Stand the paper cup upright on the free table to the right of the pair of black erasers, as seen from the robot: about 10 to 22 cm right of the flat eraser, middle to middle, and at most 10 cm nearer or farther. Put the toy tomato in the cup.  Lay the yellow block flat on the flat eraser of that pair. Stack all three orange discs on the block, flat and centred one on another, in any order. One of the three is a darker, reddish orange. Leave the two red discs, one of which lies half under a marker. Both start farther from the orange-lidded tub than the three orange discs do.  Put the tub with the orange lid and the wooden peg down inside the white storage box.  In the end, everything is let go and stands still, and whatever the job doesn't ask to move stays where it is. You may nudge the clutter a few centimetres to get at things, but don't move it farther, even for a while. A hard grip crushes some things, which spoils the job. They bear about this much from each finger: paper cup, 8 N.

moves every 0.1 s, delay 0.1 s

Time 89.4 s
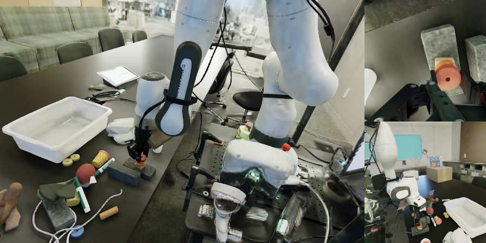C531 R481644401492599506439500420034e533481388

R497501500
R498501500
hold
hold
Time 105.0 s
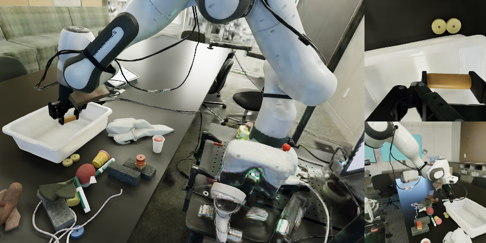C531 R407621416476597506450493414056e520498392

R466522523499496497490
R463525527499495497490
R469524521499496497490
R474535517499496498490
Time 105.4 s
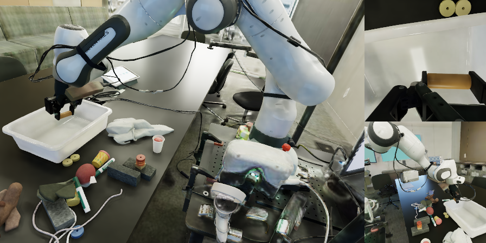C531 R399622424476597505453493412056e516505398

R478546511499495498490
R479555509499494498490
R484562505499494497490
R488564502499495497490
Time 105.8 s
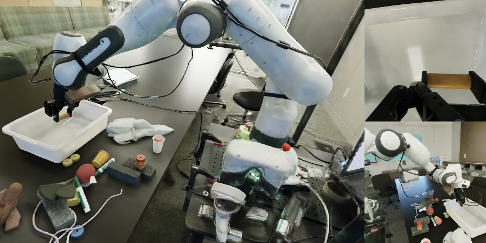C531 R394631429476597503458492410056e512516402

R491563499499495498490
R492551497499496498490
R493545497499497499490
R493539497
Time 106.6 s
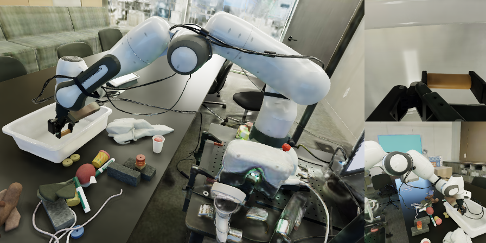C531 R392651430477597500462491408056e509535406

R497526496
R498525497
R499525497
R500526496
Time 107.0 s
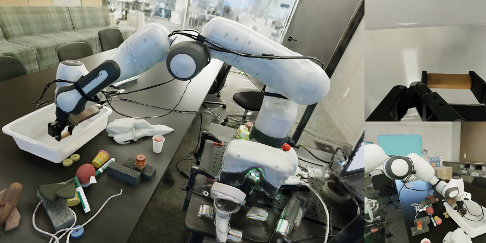C531 R391655430476597500463491408056e509539406

R501523496
R501520496
R501517496
R501515495
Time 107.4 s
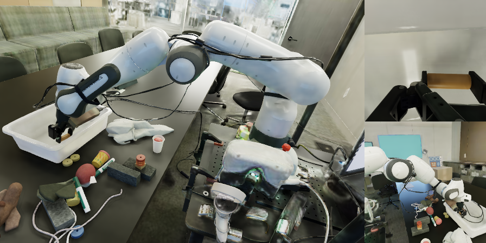C531 R391657430476597500463491407056e509541407

R501515495
R502515495
R501513496
R499508497
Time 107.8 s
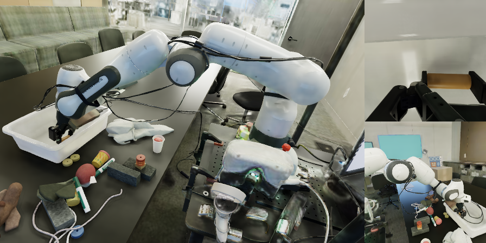C531 R392660429477597499463491407056e509543407

R497501499
hold
hold
hold
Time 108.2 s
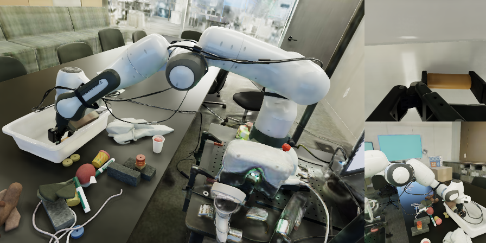C531 R391661429477597499464491407056e509546407

hold
R502500501
R502500501
R502500501
R502500501
R502500501
R502500501
R502500501501500499520
R502500501501500499520
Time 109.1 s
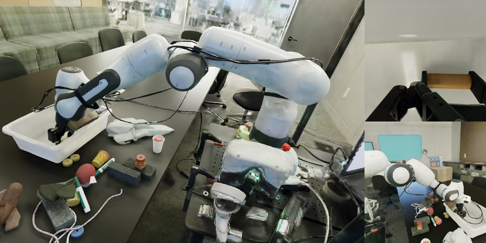C531 R391661429477597499464491407056e509546407

R502500500501500500520
R501499500500500500513
hold
R499497500
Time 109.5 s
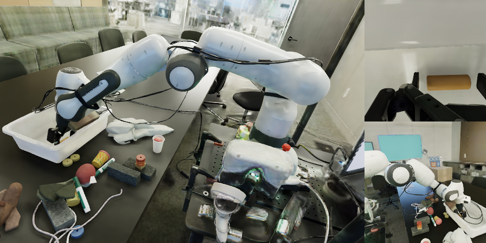C531 R392661429478598500464492407075e509546406

R499497500
R499497500
R499497500
R499498500
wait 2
R503478500500499498500
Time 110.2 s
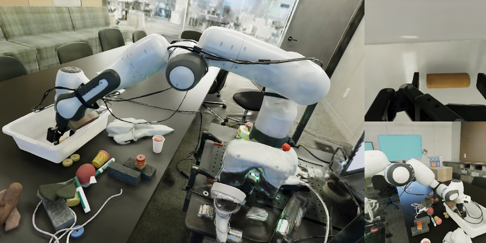C531 R391661429478598500464492407075e509545406

R504456499499499496500
R505436498499499494500
R509425497498498491500
R520426492498498488500
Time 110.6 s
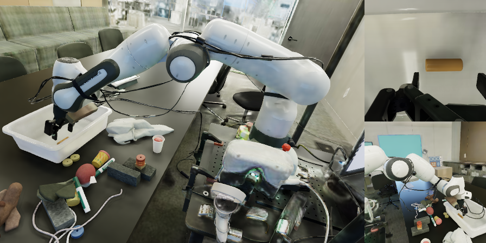C531 R390650430479598500464492407075e509538406

R531432487498497486500
R542453482499497487500
R549472478499498489500
R553486476499498490500
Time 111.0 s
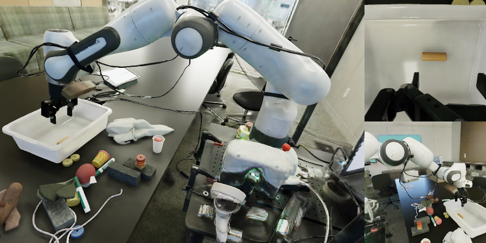C531 R395629426489599497466494406075e511521405

R556495476499498490500
R555497477500498491500
R552497478500499493500
R550498478500499494500
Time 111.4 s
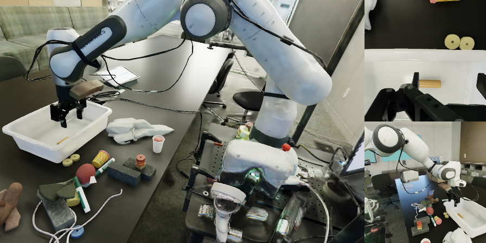C531 R410628419499600496467496406075e515509402

R548499478500499495500
R546501479500499495500
R540511482500499495500
R534520484500499495500
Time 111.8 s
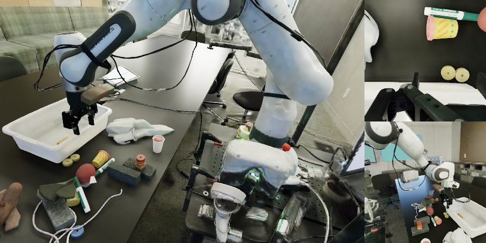C531 R425629412507600495468497405075e518500398

R528525487500499495500
R516520491
R506520495500499499500
R498521497500499499500
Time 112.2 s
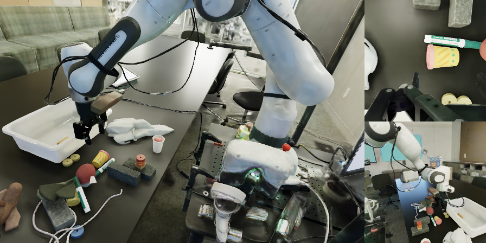C531 R436636408514599495469499405075e519498397

R494523498
R492524498
R490522498500499500500
R488519498
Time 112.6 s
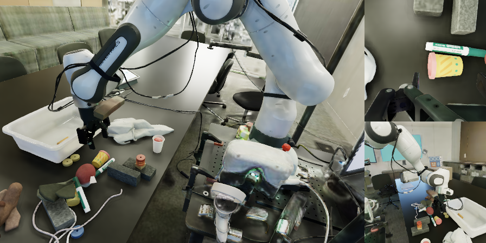C531 R439640408516599495469500405075e519500396

R486517498
R484516499500499501500
R484516499
R484516499
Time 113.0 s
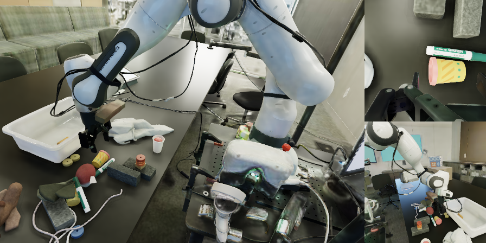C531 R440644408518598495469501405075e517502396

R484513499
R483511499
R482508499
R482507499
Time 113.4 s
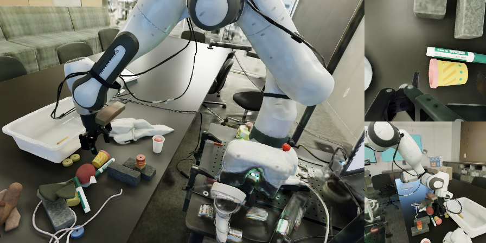C531 R440645408518598495469501405075e517503396

R482507499
R483507499
R485507499
R487504500
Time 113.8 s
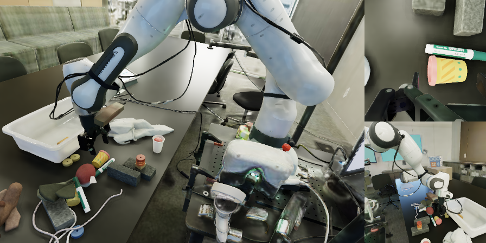C531 R439646407518598495470501405075e516505396

R491501500
R495499500
R498498500
R501498500
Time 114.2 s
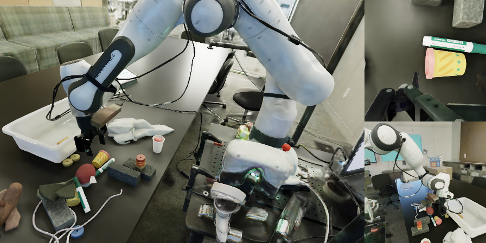C531 R436648407516599496470501405075e515507396

R502498500
R503499500
R503499500
R503498499
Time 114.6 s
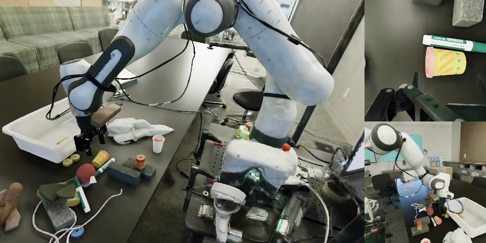C531 R435648407516599495470500405075e515507397

R503498499
R503498499
R503498499
R503498500
R504508499
R505516498
R505521498
R503523499
R501523499
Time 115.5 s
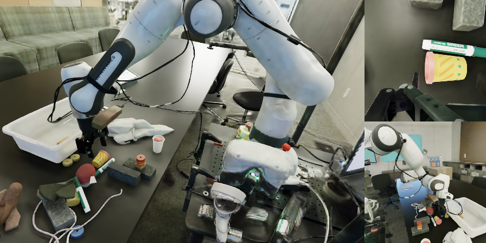C531 R437650407517598495470500405075e515508397

R499520500
R498517500
R496515500
R497513500
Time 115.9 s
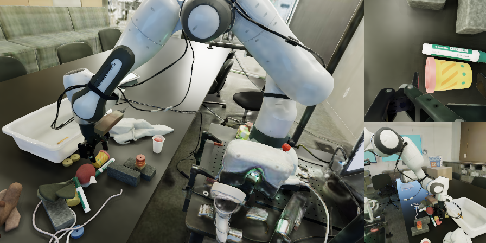C531 R439655406518598495470501405075e514510396

R498513500
R498512500
R498510500
R497507500
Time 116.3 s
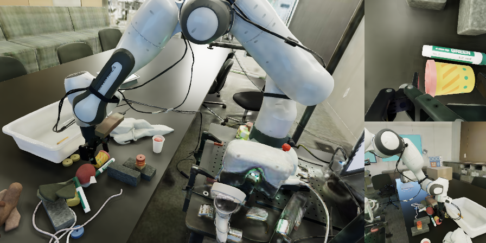C531 R440657406518598495470501405075e513512396

R497506501
R496505501
R496505501
R497504500
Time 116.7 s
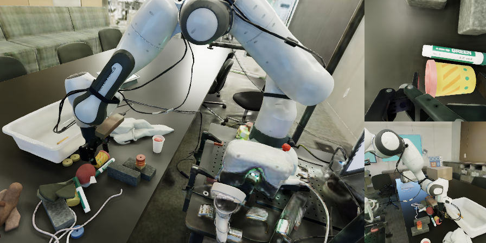C531 R439658406517598495470501405075e513512397

R498504500
R498502499
R498501499
R498500499
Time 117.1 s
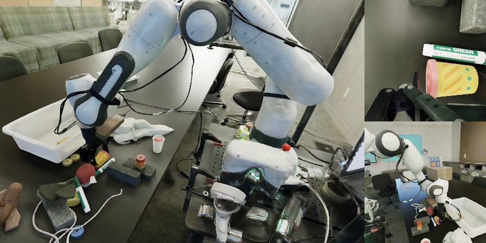C531 R439659407516599496470501405075e513513397

R498499499
R498499499
hold
hold
hold
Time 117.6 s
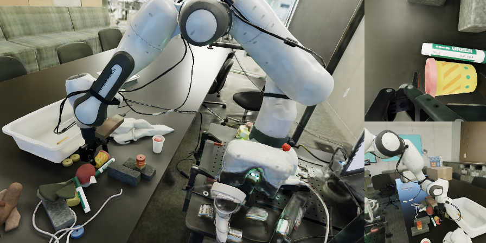C531 R439659406516599495470500405075e513513397

hold
hold
R501501500499500499460
R501501500499500499460
R501500500500500499460
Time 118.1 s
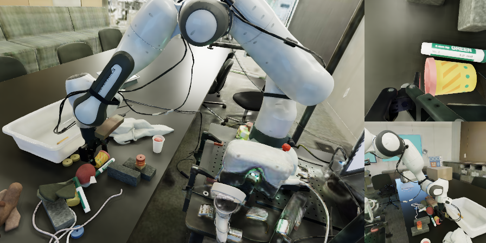C531 R438659406516599495469500405067e513513397

R501500500500500499460
R502500500500500499460
R502500500500500499460
R502500500500500499460
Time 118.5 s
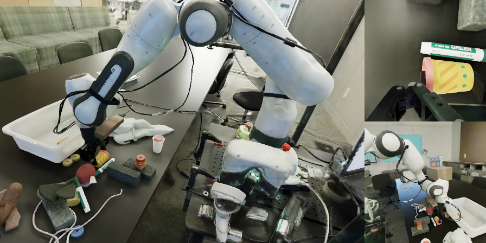C531 R438659406516599495469500405059e513513397

hold
hold
hold
hold
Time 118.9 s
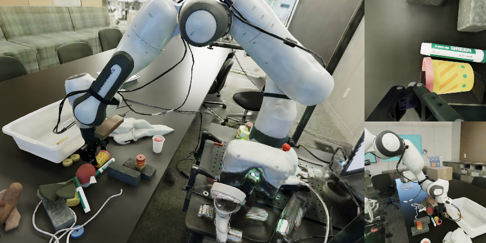C531 R439659406516598495469500405059e513513397

R500476501501500502490
R500453502502500505490
R500430502503500509490
R503413503504500512490
R508430502504499510490
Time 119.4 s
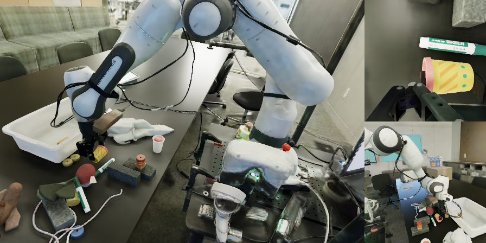C531 R436650406512599495469499405059e515507397

R507432506506499511490
R502435511507499514490
R492448521508499514490
R484459527508499514490
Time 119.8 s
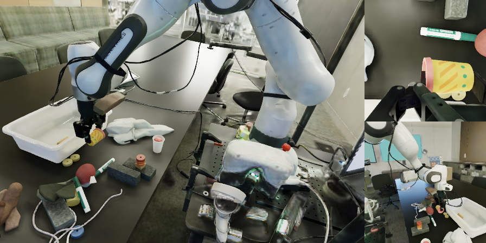C531 R433631408502600497469497405059e523493396

R478470532507499513490
R484482525506499509490
R480489525506498509490
R473492528506498509490
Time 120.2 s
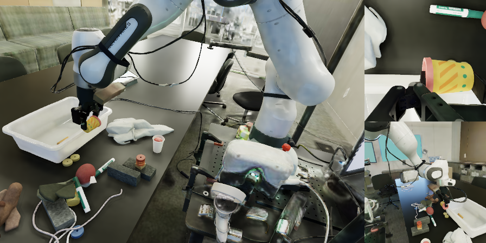C531 R427623415492600501467498405059e525490397

R464493533506498510490
R468496528505498509490
R465498530506497509490
R462499531506497509490
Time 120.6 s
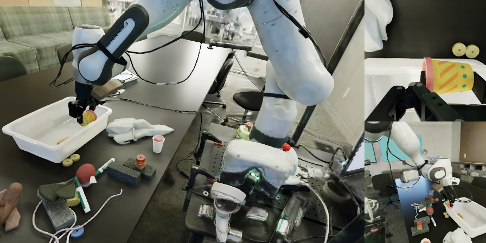C531 R420621423485599503467498406059e524492399

R457499533506497510490
R464499527505497509490
R463500528505498509490
R460501528505498510490
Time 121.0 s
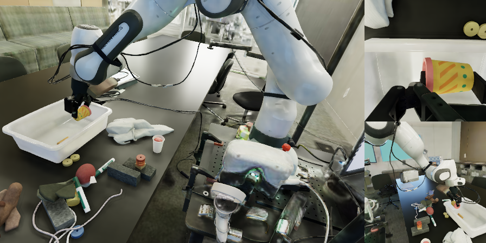C531 R411622431479598506467499406059e520497401

R456501531505498511490
R463501524505497509490
R464510523504497509490
R464519521504497508490
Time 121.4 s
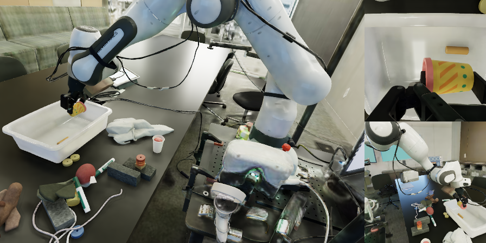C531 R403623439473596509467499406059e517504404

R461525522504498509490
R468520517503498508490
R472526513503498506490
R476531509502497505490
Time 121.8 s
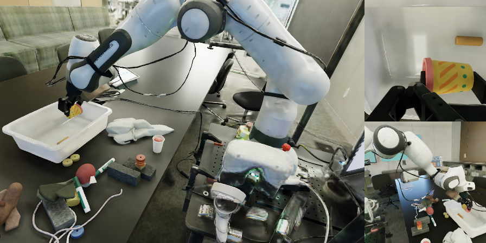C531 R397631444469594511467500406059e513513407

R476537508502497505490
R479529506502497505490
R479529506502498505490
R480526506502498505490
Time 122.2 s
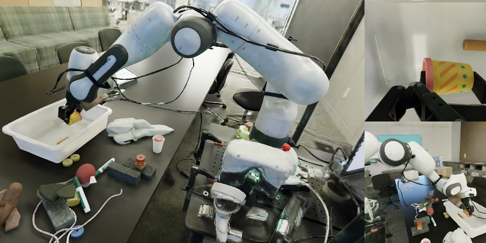C531 R394642446469594510467500406059e511524410

R480524505502498505490
R481522505502498505490
R482518504502498504490
R484512503502498504490
